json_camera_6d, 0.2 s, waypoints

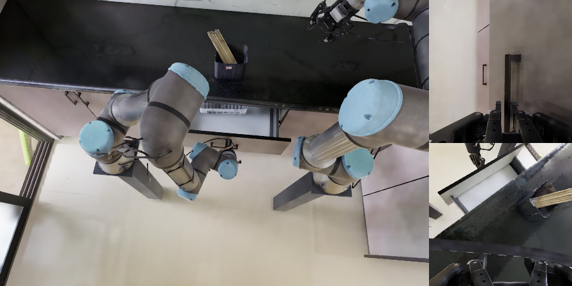R 380 -409 979, -36 27 89, -64 -77 -3, 61. L 64 28 1271, 4 -24 97, 9 -97 -25, 17. Camera 1054, 2 -36 -93
{"right": {"position": [0.380, -0.409, 0.979], "rotation": [-0.674, 0.587, -0.449, -0.643, -0.765, -0.034], "gripper": 0.061}, "left": {"position": [0.064, 0.028, 1.271], "rotation": [-0.995, -0.095, 0.018, 0.088, -0.965, -0.246], "gripper": 0.017}}

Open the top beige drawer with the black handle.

{"right": {"position": [0.348, -0.417, 1.002], "rotation": [-0.713, 0.468, -0.522, -0.547, -0.837, -0.002], "gripper": 0.051}, "left": {"position": [0.058, 0.073, 1.254], "rotation": [-0.995, -0.095, 0.018, 0.088, -0.966, -0.241], "gripper": 0.017}}
